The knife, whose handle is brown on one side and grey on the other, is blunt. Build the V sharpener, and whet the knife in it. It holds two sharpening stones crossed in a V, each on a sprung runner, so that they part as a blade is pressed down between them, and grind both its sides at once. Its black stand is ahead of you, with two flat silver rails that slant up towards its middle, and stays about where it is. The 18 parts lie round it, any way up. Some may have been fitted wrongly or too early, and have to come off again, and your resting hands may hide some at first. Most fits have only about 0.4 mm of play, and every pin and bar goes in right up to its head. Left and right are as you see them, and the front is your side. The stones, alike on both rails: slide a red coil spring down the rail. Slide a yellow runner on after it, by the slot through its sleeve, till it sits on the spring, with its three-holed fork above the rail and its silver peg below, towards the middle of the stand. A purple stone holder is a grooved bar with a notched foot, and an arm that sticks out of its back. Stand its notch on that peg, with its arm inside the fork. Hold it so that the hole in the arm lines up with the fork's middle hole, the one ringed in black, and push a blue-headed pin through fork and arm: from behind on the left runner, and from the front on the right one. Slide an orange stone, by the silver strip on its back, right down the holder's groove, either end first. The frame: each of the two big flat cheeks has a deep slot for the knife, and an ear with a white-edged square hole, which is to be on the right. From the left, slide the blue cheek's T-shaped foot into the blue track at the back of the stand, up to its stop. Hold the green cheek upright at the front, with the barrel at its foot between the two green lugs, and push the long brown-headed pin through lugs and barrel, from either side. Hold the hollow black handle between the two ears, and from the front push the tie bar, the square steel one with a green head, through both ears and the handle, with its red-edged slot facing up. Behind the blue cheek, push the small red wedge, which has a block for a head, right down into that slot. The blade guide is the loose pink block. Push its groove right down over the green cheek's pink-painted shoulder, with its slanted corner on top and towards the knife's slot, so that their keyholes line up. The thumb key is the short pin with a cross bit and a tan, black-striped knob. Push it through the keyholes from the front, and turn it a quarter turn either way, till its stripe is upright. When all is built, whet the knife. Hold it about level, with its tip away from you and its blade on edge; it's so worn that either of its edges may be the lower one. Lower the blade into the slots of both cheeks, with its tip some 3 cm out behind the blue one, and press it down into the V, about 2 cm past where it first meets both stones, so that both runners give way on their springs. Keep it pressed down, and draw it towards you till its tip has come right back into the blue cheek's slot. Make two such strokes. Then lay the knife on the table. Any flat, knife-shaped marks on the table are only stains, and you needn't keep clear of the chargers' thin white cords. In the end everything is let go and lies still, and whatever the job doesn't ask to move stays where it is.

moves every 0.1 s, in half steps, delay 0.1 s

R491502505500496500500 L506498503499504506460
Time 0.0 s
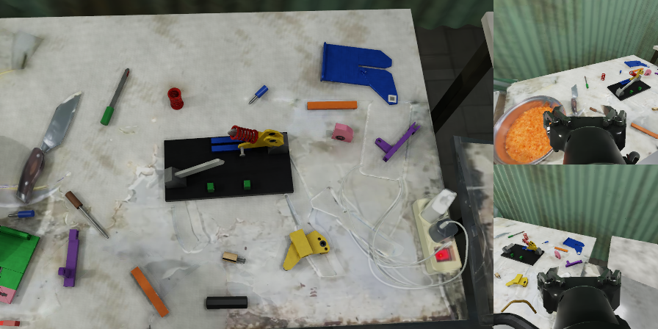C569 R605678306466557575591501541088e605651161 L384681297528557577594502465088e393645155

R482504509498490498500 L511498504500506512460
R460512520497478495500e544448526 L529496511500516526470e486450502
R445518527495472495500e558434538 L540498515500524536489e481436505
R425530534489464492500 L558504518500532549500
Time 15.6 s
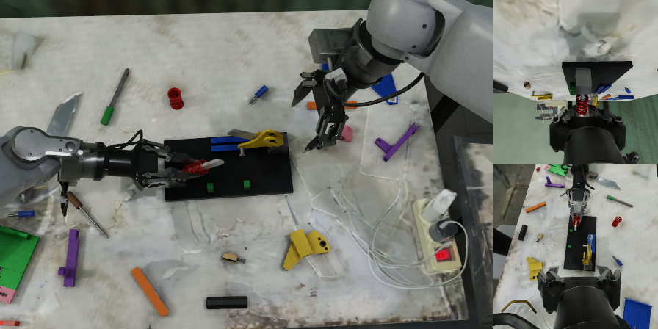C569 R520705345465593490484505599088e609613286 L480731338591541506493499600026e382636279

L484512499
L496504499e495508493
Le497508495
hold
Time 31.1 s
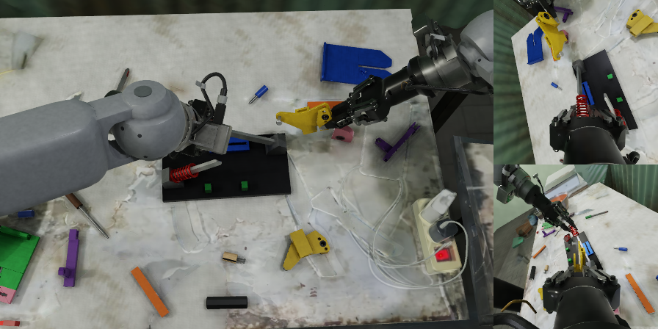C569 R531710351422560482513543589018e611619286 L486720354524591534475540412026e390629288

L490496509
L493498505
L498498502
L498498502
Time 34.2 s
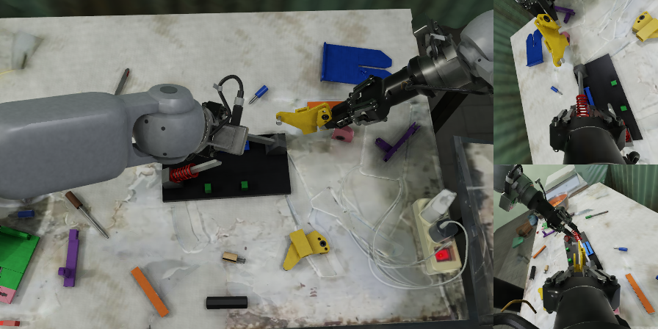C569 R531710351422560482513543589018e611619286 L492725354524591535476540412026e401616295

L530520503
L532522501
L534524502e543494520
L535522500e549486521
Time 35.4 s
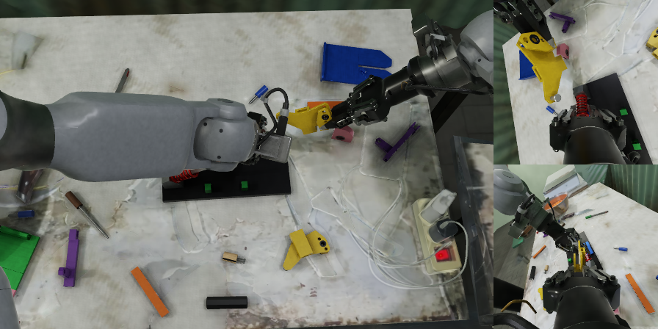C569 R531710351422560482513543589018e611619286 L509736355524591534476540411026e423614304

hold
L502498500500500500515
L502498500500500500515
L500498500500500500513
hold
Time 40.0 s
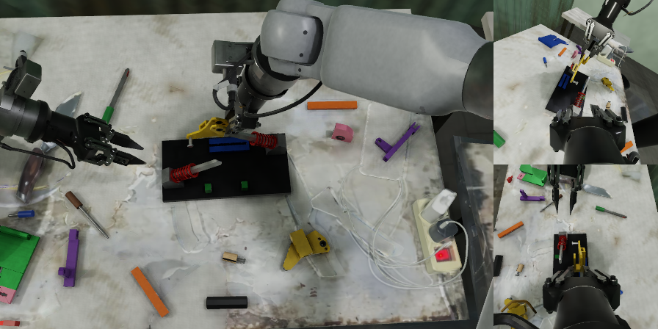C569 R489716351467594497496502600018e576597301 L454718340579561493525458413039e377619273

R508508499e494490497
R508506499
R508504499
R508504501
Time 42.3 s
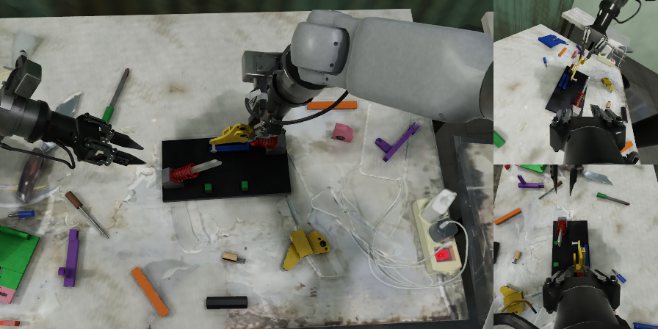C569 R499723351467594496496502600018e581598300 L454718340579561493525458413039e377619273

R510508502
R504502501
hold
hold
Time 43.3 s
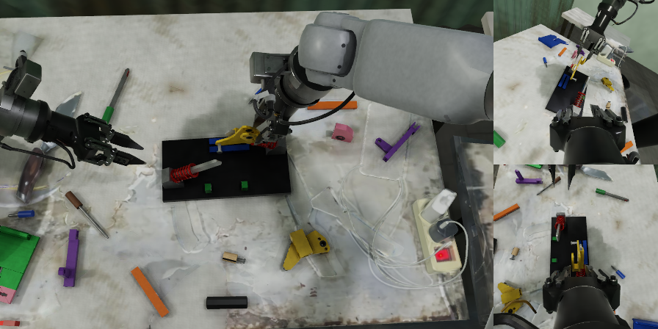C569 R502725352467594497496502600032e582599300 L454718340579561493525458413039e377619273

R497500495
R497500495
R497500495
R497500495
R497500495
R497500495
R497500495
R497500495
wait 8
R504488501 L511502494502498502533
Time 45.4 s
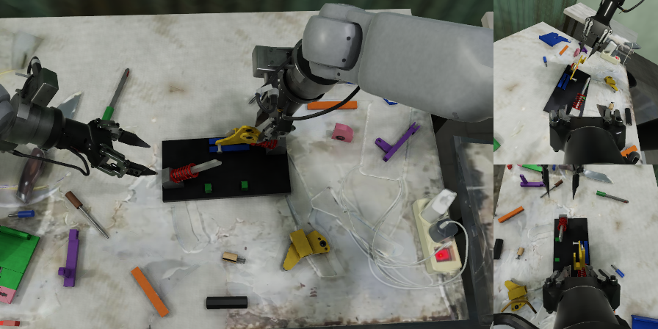C569 R503719351467594496496503600032e583596298 L461720337575566497529463412071e376617271

R554440491478512500500 L618504417513502518500
R557450498478512500500 L630504406513504518500
R551462501480512499500 L631506409513506518500
R536478500484510497500 L633514409513506520500
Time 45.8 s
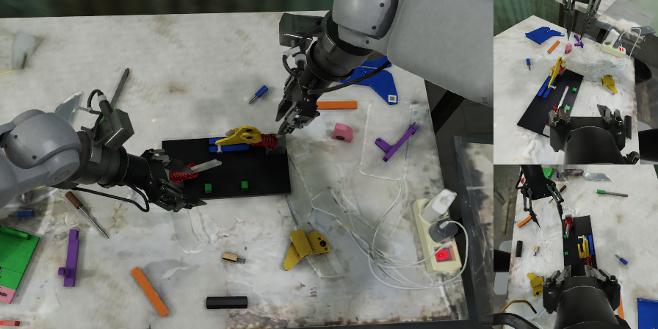C569 R513708348467593483503519598032e587592295 L483722324564577506535477409071e378614272

R525484506490506498500 L631520409511504520500
R513492504 L622528413509506518500
R505498505 L614534424509506518500
L592536447506504515500
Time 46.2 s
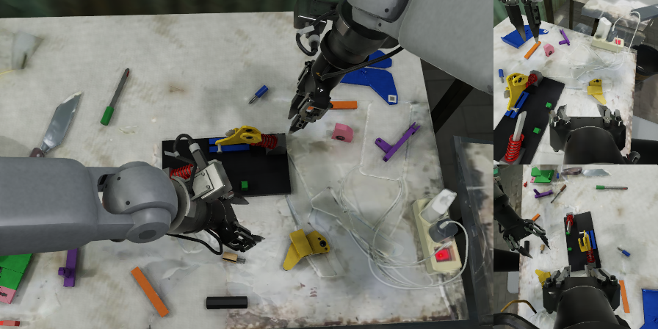C569 R517706348467592478506525597032e587592294 L507727310552585513537492407071e393614288

L576536456504504511500e610506567
L546530481503502507500e582494542
L524524490
L507512505
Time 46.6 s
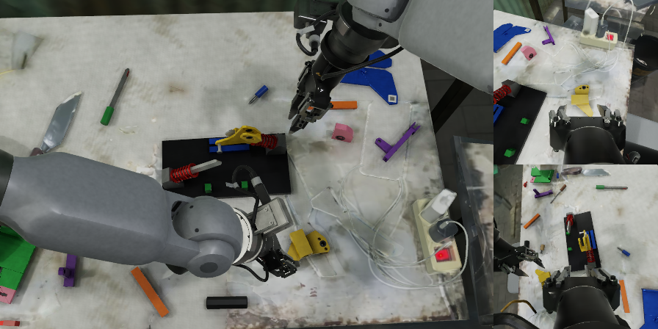C569 R517706348467592478506525597032e586592294 L521733302546588514535497406071e412616300

Re494492499 L502506502
Re494492499 L497502504
L498502502
R499498504
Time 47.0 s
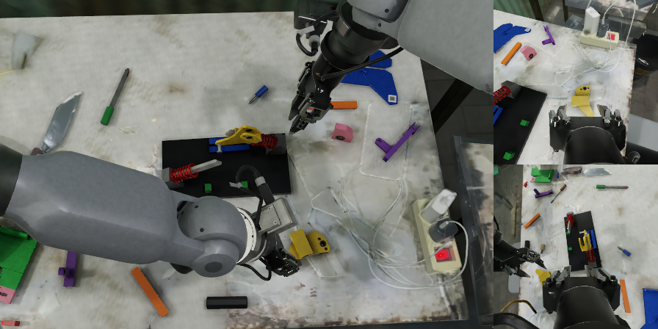C569 R517706347467592478506525597032e586591295 L521734302546588514535497406071e414617301

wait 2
L504512503
L507520505
L515534507
L521544510498500502500e534526516
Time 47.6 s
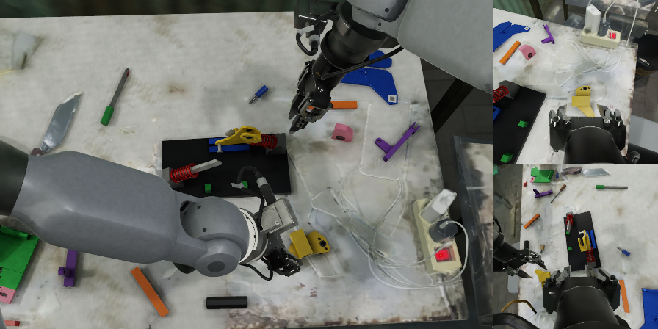C569 R517706348467592478506525597032e586591295 L522737303546588514535497406071e415619302

L519542507
L515534509
L510524504
L506516501
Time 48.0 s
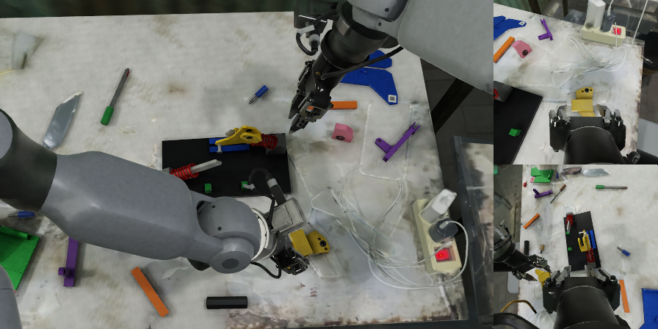C569 R517706348467592478506525597032e586591295 L526744304545588513535496406071e421623305

L504508501500500500460
L502502500500500500460
L500500502500500500460
L500500502500500500460
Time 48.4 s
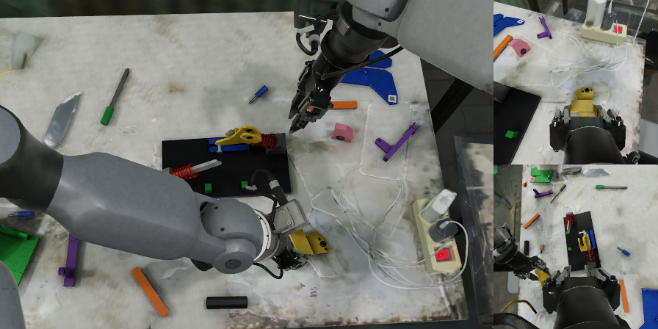C569 R517706348467592478506525597032e586591295 L526745304545588513535496406050e422625305

L500500502500500500460
L500500502500500500460
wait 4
R503496496502508502500 L500488500
R503490492501514504500 L500474500
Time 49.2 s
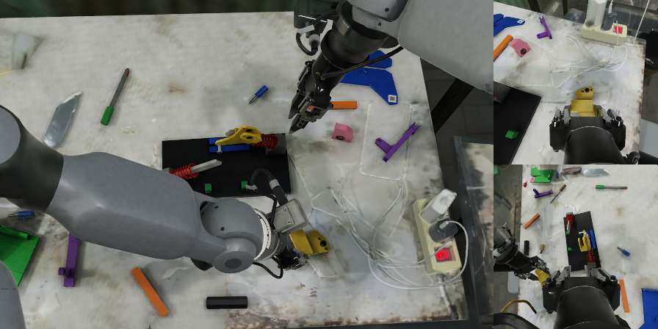C569 R517706348466592479507524597032e587591294 L526745304545588513535496407050e421624305

R508486475500528510500 L490456510503498496490
R510484465500540514500 L480448523503496492490
R518486444496552524500 L459432540506494487490
R518488432495560530500e618512392 L445418551507490481490
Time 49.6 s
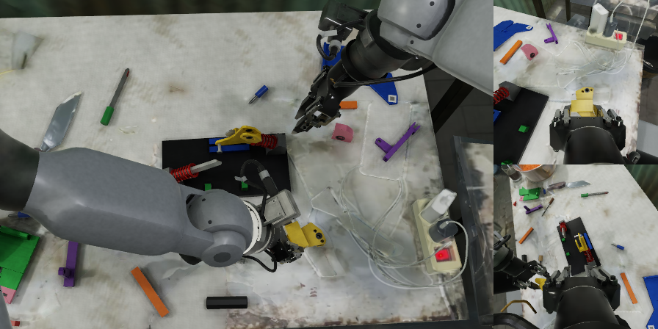C569 R519702346455589491529524592032e600591284 L523737308548586515537496407050e414619301

R521494424492562535500e616528378 L442412545508490479490
R517496422490560537500 L450410534510492479490
R517504422485558542500 L468420519507494481490
R513502423484554546500 L480434511507496483490
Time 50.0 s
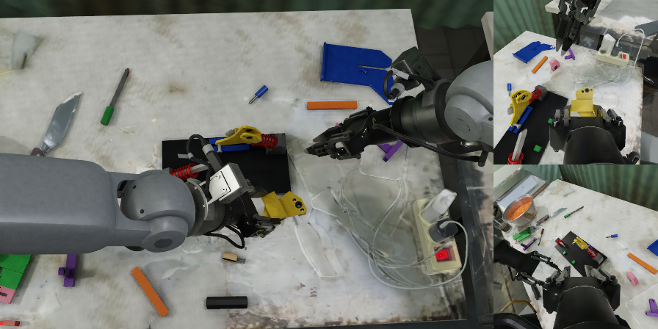C569 R525700336434574514560540569032e624602258 L513720316558578523542496409050e395612289

R512506429483554550500e572656326 L489454504504498489490
R508506430481552554500e534734287 L492470501503498492490
R501508435480546557500 L498484500
R503508444479546561500e453658311 L501494496
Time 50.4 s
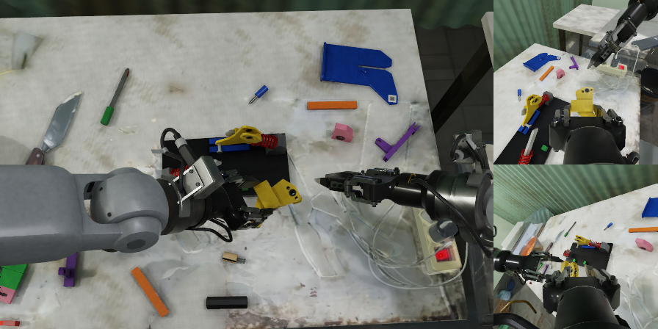C569 R529701324421551534561569538032e636634222 L510712318563572527543496410050e387610282

R502520452478538557500e460560378 L503498496
R499526457481532554500
R495532471482524546500
R489532480485518538500e493510491
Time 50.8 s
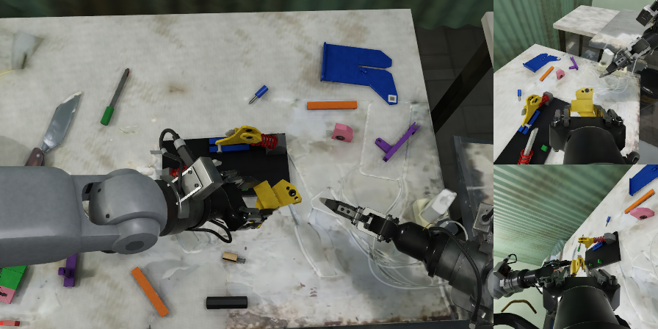C569 R530704316417524551535593514032e628654197 L510712318564572527543496410050e387610282

R491520494492510523500e506498513
R491520492494504513500
R494506499499502508500
R498502500
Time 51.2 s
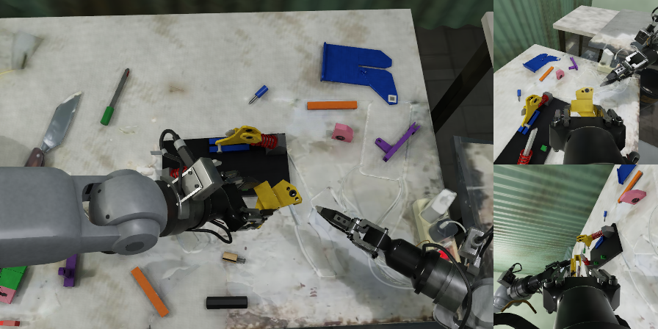C569 R529708314418514555521598506032e627656196 L510712318564572527543496410050e387610282

R500498500
hold
hold
R489502504
R480504511
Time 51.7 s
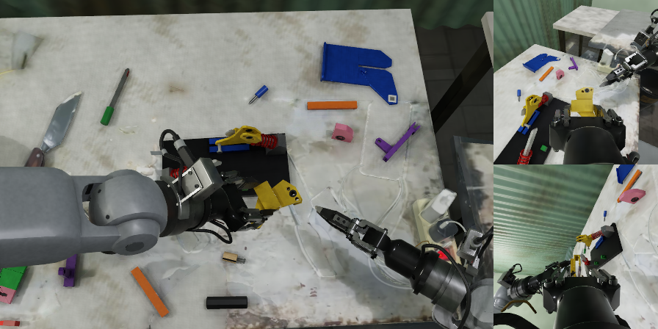C569 R528708315418513556520598506032e627658196 L510712317564572527543496410050e387610282

R470508521
R463508526
R463504524e493536527
R468504521e492530523
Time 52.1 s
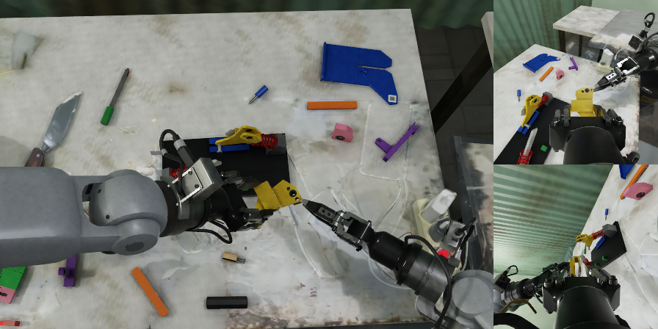C569 R522710319418513556520598506032e626664200 L510712318564572527543496410050e387610282

R479504515
R486502510
R493502503500500498468
R496502499500500498468
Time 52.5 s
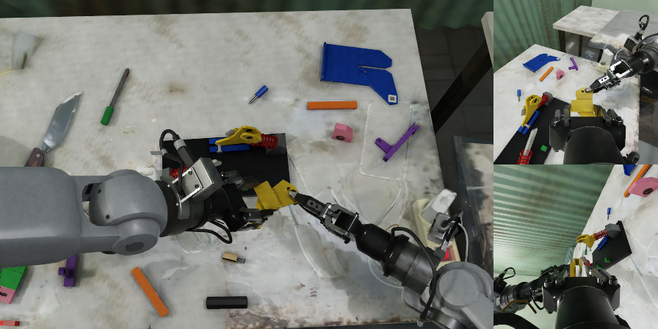C569 R519710322418513556520598506027e625668203 L510711318564572527543496410050e387610282

R498500498500498500479
R498500498500498500483
R498502498500500500483
R498502498500500500483
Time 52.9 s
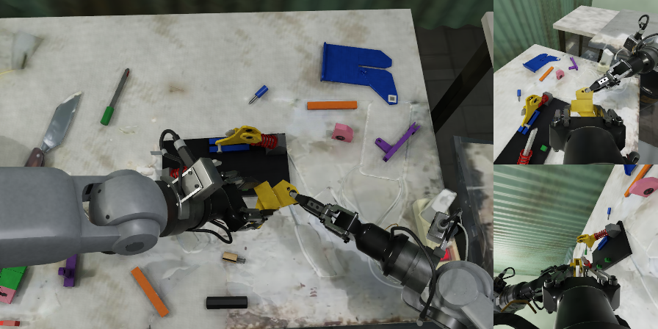C569 R519710322418513556520598506018e625668203 L510711318564572527543495410050e387610282

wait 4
L500500500500500500514
L500500500500500500513
L500500500500500500511
hold
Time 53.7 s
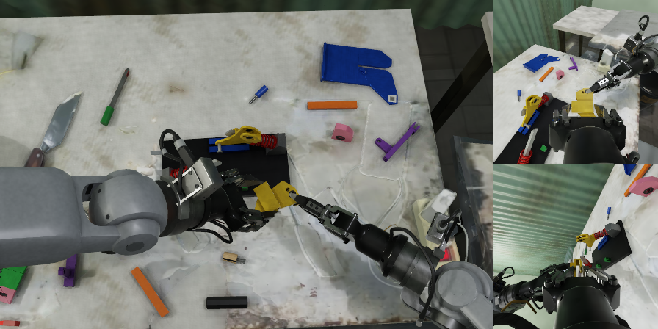C569 R518711321418513556520598507018e625668203 L511711318564572527543496410059e387610282

hold
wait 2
L490490496
L483482493
L469466489
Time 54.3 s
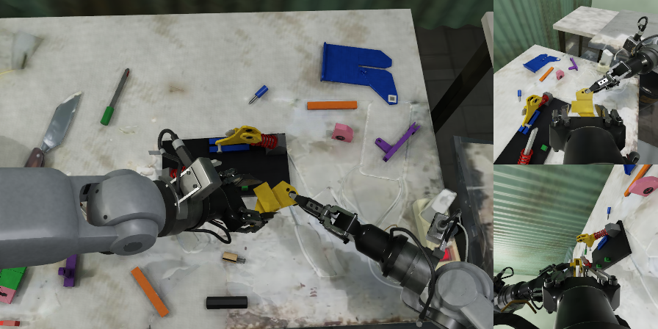C569 R518711321418513556520598506018e625668203 L510710317564572527543496410061e385609280

L460458483
L467462488
L479476490
L491490494
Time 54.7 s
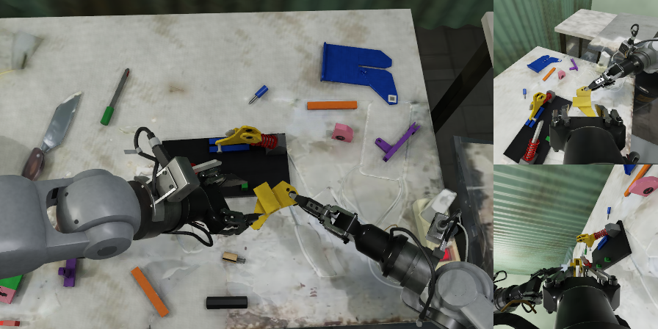C569 R518711321418513556520598506018e625668203 L503703315564572527543496410061e379607272

L496498497
hold
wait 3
R498500502503498492490 L488496498498500500500
R495498505507496485490 L479490494496498497500
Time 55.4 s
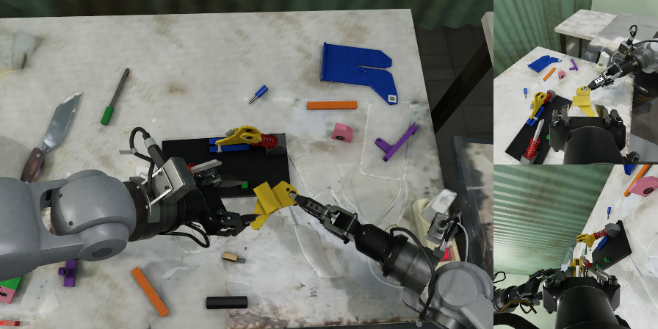C569 R518711321418514555521598507018e625668204 L502702314564572527543495410061e377607269

R489492514515488470490 L454496496493488491500
R484490522521482459490 L436506493488482488500
R477484529529474448490 L418530494481474483500
R471484529532468441490 L409546499479470478500
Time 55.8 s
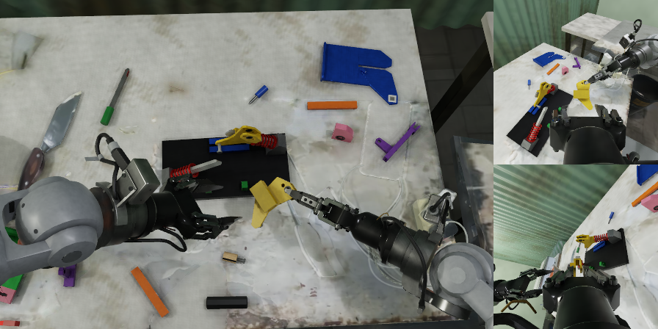C569 R516711324418528550542588520018e627666211 L493702313567569528550486414061e370611256

R470478535534460441490 L411562501477468478500
R467478537532456443490e498504617 L420564505477470480500
R470478544532454445490e504464645 L436556505480476484500
R474482544532450445490 L446548507484480487500
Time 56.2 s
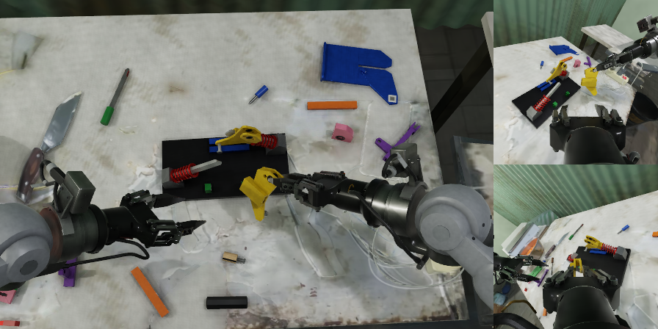C569 R508709329422553534562558553018e628665231 L477712312571563531562466429061e362620240

R474486544531444447490 L465530504490488490500
R475490549530436442490e473310692 L473522502493492495500
R476494555531426436490e439274703 L487510502496496497500
R477496563534416431490e405274701 L494506501
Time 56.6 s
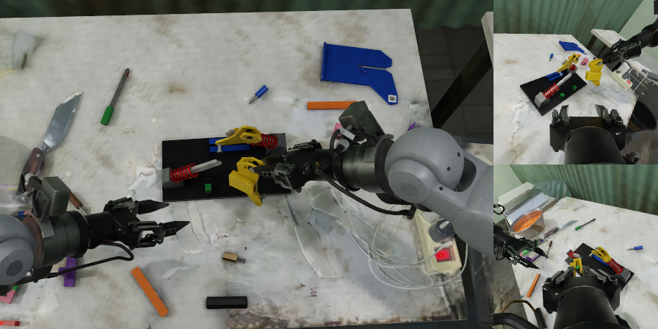C569 R499707332428567520553534578018e626648260 L471718313572561533564458436061e361623235

R488500569534414433490e382290681
R497502575531418436490e367316650
R498500569522442455490e384374598
R486506544510466477490
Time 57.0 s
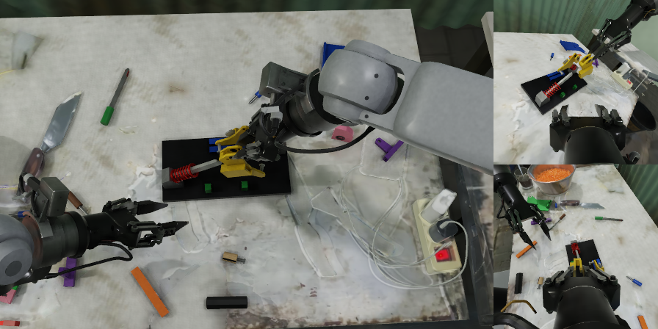C569 R491708338450587500510506599018e608619289 L470718313572561533565457437061e361623235

R488510522504480489490
R487504514503488494490e458462519
R496502510503494496490e476468508
R504500511
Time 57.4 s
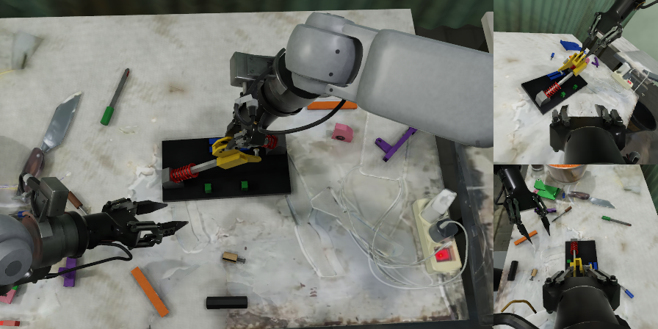C569 R488709341458590495496503600018e596611296 L470718313572561533565457437061e361623235

R505498507
R501498504
R501498504
R501498504
R503498505
R503498505
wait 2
R502500502502502500490
R500500502504502501490
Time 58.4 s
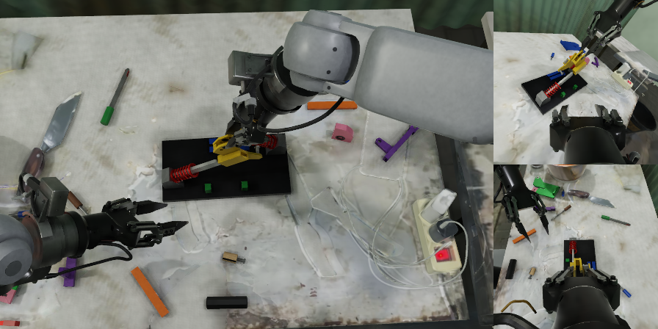C569 R489709342459591496496502600018e595609297 L470718313572561533565457437061e361623235

R496502499
R492504497e482468501
R492506497e475462502
R498504502
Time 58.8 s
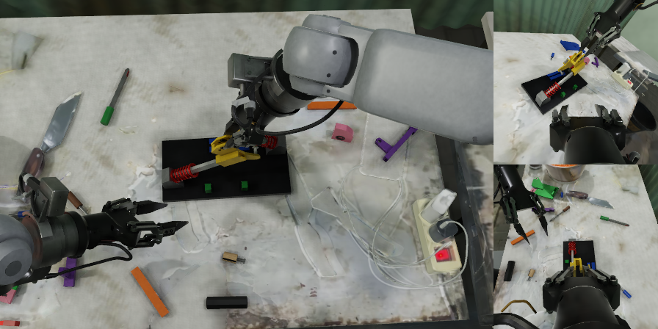C569 R488710342458591497497501600018e594607297 L470718313572561533565457437061e361623235

R496504499
R492504499
R492506499e477474504
R492506499e473470504
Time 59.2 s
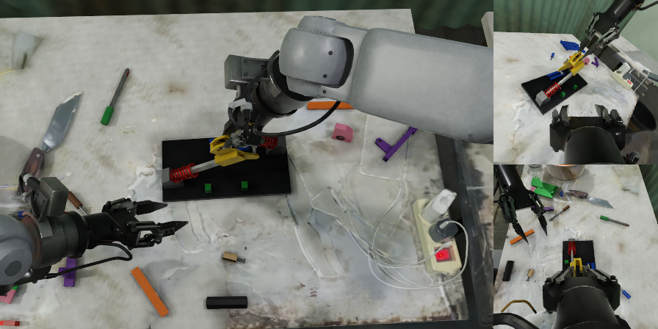C569 R487711342458591498496501600018e592604297 L470718313572561533565457437061e361623235

hold
hold
hold
hold
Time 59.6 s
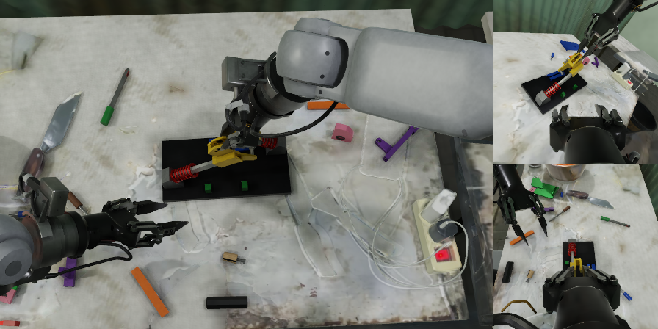C569 R486711342458591498496501600018e589601298 L470718313572561533565457437061e361623235

R492506499
R484510497
R476516498
R472520497e467496515
R470522497e461492516
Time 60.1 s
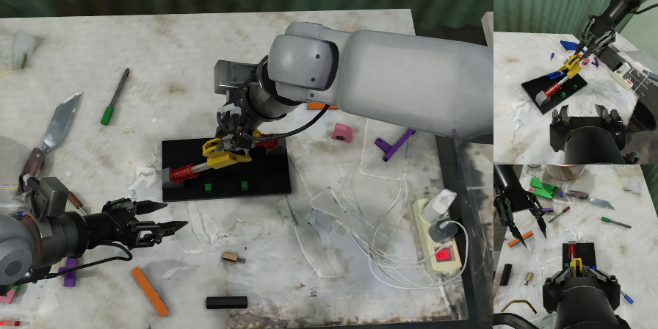C569 R483713342458591498497501600018e586601299 L470718313572561533565457437061e361623235

R472520497
R468524497
R466528494
R477522494
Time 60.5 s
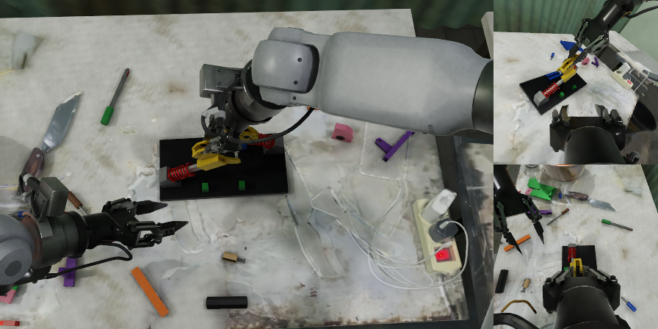C569 R478716342458591498497500600018e580600301 L470718313572561533565457437061e361623235

R489514494e477492506
R495510495e481488503
R501506496
R501504494
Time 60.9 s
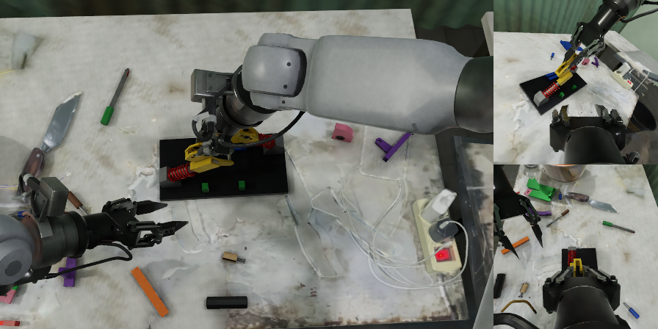C569 R475718342458591498496500600018e577600303 L470718313572561533565457437061e361623235

R503504494
R503504496
R503504496
R503504494
R503504494
R503504496
R503504496
R503504494
R503504494
R503504496
R502502498
R504498501500502500490
R504498501
R504500499
R504500499
R504500501
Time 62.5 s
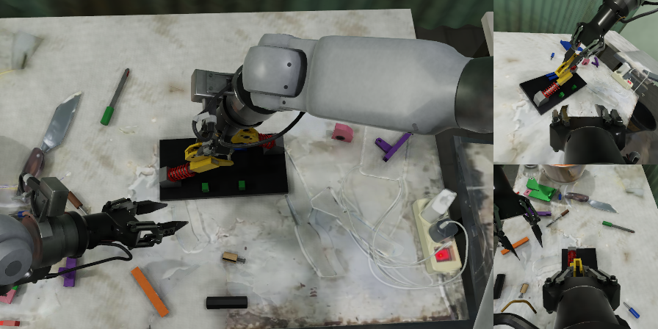C569 R475718342458591499497500600018e577600303 L470718313572561533565457437061e361623235

R504500501
R504500499
R504500499
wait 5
R498500498
R493502495
R491504494
R489506494
R491504494e486494502
R491504494e487494502
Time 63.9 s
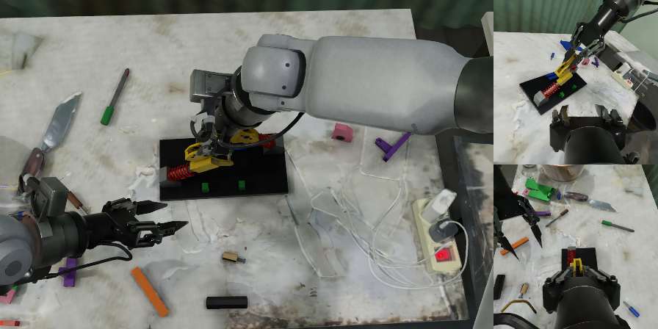C569 R475718342458591499498500600018e576600303 L470718313572561533565457437061e361623235

R493504495
R493502495
R493502495
R495502495
R495502495
R493502495
R493502495
R495502495
R495502495
R495502495
R495502495
R491502494
R491500492
R491502494
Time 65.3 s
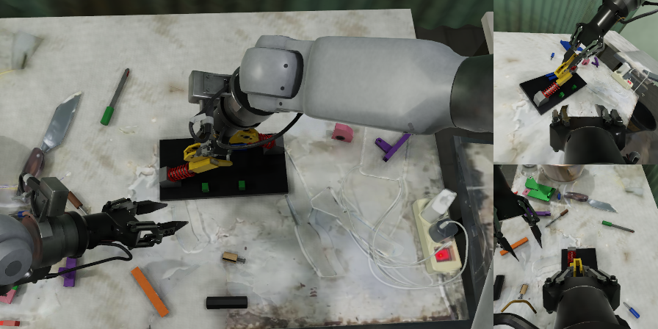C569 R474718342458591499498500600018e575599303 L470718313572561533565457437061e361623235

R493504495
R493504495
R493504495
R493502495
R495502495
R495502495
R495502495
R495502495
R495502495
R497500495
R497500495
R497500495
R497500495
R497500495
R497500495
R497500495
R497500495
R497500495
R496500497
R496500497500500502516
R497500495500500502516
R500500498500500500513
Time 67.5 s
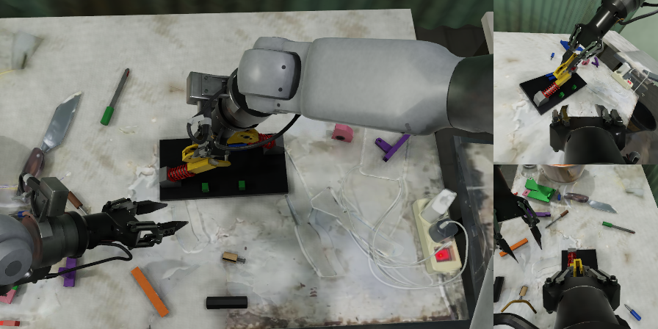C569 R473719341457590499498500600024e575600303 L470718313572561533565457437061e361623235

R505498505
R507498509
R507498509
R507498509
R507498509
R507498509
R505498509
R505498509
R503498507
R503498507
R503498507
R503498505
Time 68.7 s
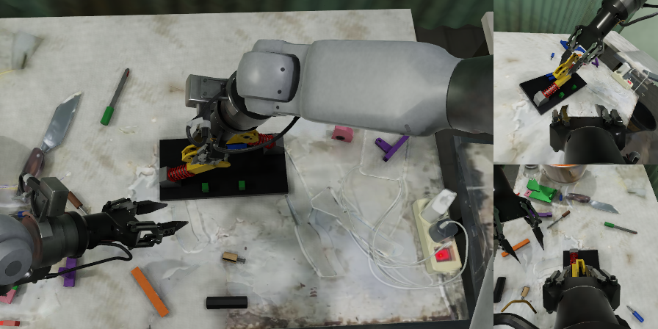C569 R473719340458591498497500600032e575600303 L470718313572561533565457437061e361623235

hold
hold
hold
hold
L492502499497496504479
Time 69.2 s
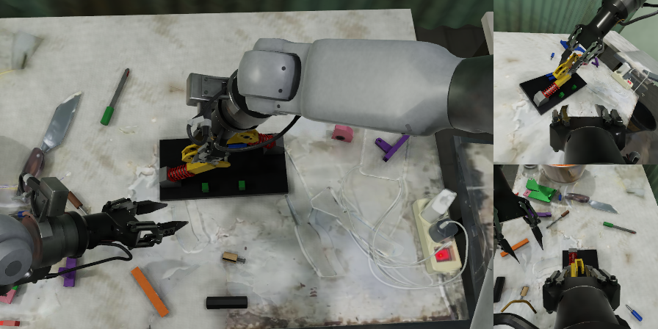C569 R473719341458591499498500600032e575600303 L470718313572561533565457437061e361623235

L483504495497494508479
L464502486492488513485
L447504479487484518500
L427504473486478524500
